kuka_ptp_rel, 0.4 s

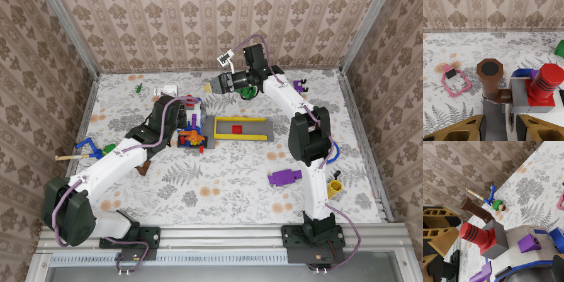R joints 20 130 117 -30 -67 8, 457 27 227, -6 96 -26, 67 -16 -72, 79. L joints -32 77 58 -13 -24 -18, 377 142 224, 86 -8 -50, -6 -100 6, 23. Camera -158 1 948, 49 3 -87, 0 -100 -3

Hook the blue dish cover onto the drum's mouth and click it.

R: GRIP(79.5)
L: PTP_REL {A1 0.12, A2 0.10, A3 0.09, A4 0.11, A5 0.15, A6 -0.10}
L: GRIP(21.8)
